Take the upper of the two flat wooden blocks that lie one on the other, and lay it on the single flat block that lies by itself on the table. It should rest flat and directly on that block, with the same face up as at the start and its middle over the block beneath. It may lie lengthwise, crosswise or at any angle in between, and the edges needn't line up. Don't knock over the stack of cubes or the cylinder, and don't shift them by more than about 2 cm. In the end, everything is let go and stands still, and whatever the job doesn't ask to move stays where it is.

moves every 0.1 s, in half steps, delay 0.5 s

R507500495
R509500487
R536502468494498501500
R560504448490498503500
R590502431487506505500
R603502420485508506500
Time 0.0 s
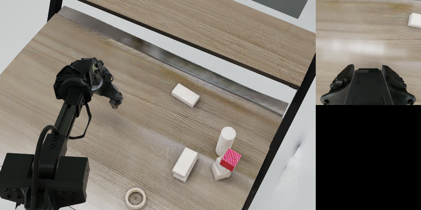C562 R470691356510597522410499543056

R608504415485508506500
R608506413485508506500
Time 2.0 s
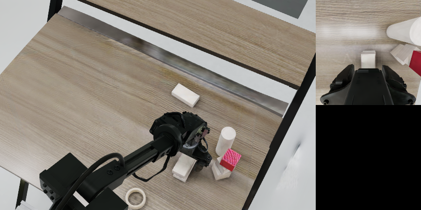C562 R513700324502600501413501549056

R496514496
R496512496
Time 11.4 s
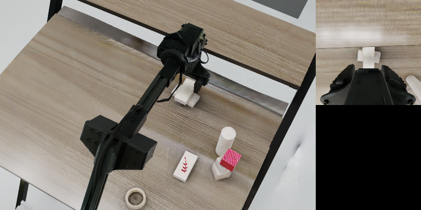C562 R514692366500600500413500549055

hold
hold
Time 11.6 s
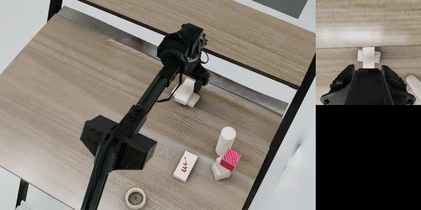C562 R514692366500600500413500549055

hold
hold
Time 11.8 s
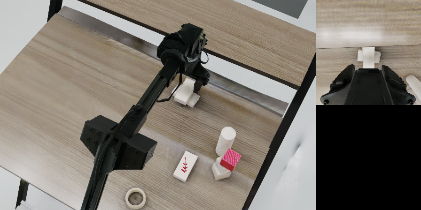C562 R514692366500600500413500549055

hold
hold
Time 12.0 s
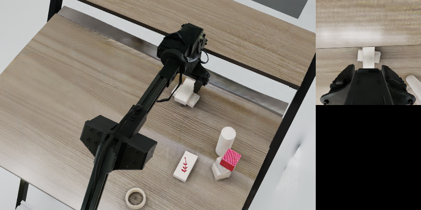C562 R514692366500600500413500549055

done
